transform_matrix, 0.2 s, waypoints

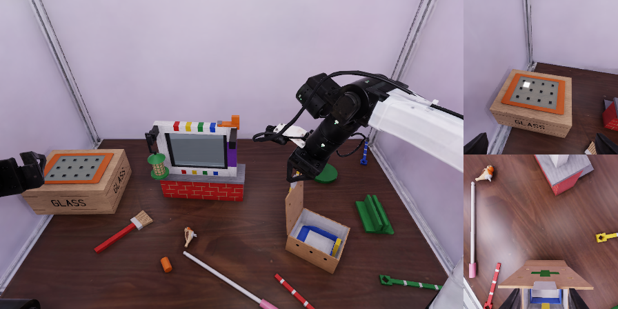R 296 -155 236, 21 34 -92, 86 -51 0, 43. L 238 430 311, 92 18 -35, 20 -98 3, 94. Camera -158 -20 663, 77 2 -64, 2 -100 -1
right matrix: 0.466 0.860 0.207 0.296 0.788 -0.510 0.345 -0.155 0.402 0.002 -0.916 0.236; gripper: 0.043
left matrix: 0.339 0.204 0.918 0.238 0.103 -0.978 0.180 0.430 0.935 0.033 -0.352 0.311; gripper: 0.094

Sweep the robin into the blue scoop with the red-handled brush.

right matrix: 0.471 0.859 0.199 0.290 0.794 -0.512 0.327 -0.166 0.383 0.004 -0.924 0.231; gripper: 0.044
left matrix: 0.342 0.150 0.928 0.238 0.076 -0.988 0.132 0.424 0.936 0.026 -0.350 0.307
